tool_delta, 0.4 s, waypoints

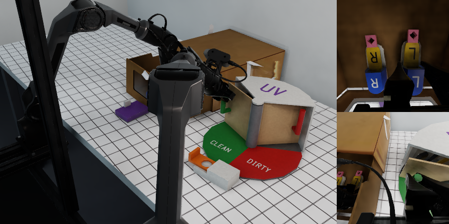R 163 507 897, 55 70 45, 63 0 -77, 15. L 23 594 1033, 13 99 11, 58 1 -81, 46. Camera 626, 0 53 85, 100 0 0

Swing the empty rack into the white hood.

R512500515491501506496 L500500500500500500494
